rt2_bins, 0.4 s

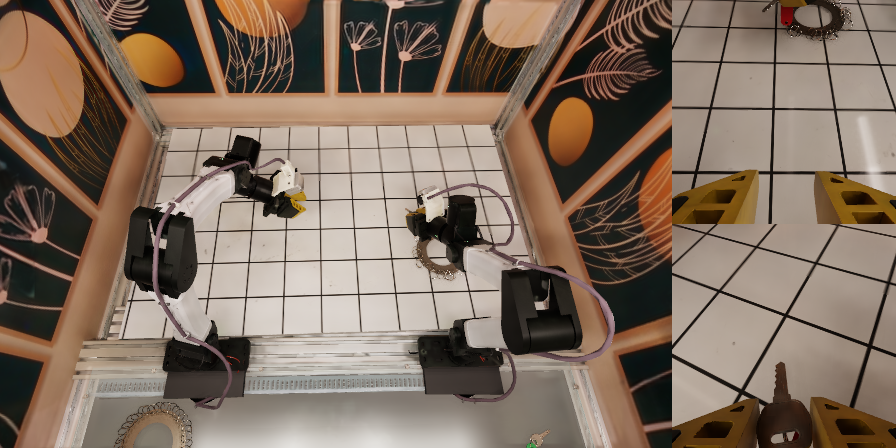R 344 -222 93, 72 40 -57, 46 -89 -5, 23. L 338 80 164, -1 -82 -57, -100 0 1, 25. Camera -154 14 957, 48 -2 -88, -2 -100 2

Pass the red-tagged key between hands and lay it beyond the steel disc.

0 138 97 118 126 127 72 255 127 128 128 128 128 128 183
